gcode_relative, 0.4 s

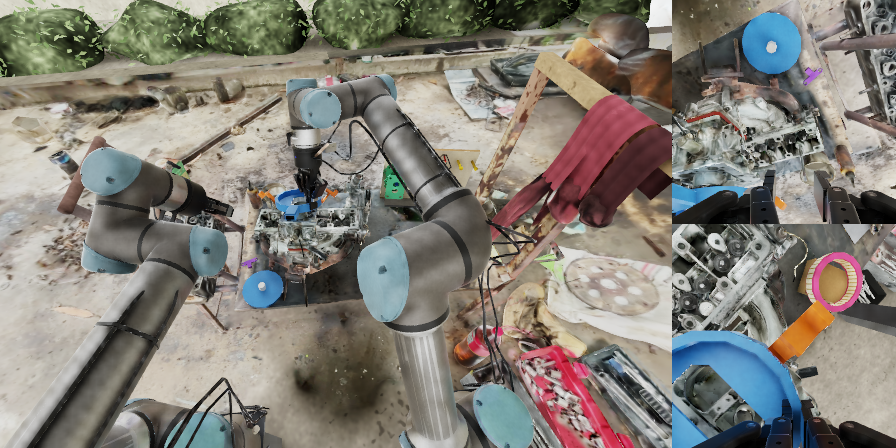R 532 59 319, -39 1 -92, -75 -59 31, 9. L 479 285 377, 48 -23 -85, 42 91 0, 35. Camera -43 26 924, 63 -4 -77, -8 -100 -2

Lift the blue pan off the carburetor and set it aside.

T1 G91 G1 X3.3 Y-8.4 Z18.1 A0.0 B0.0 C0.0 S0.1
T2 G91 G1 X0.0 Y0.0 Z0.0 A0.0 B0.0 C0.0 S34.4
